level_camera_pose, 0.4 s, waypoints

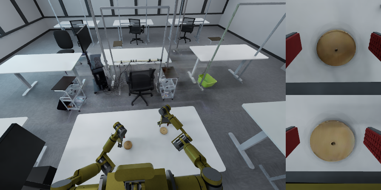R 235 1204 669, 1 100 1, 100 -1 9, 83. L -213 1182 473, 1 100 1, 19 -1 98, 83. Camera 1261, 0 72 70, 100 0 0
R559801417501600501600499509083 L447795368501600501519499598083

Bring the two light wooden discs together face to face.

R559801417500600500600500508083 L451802368501600501514499599083
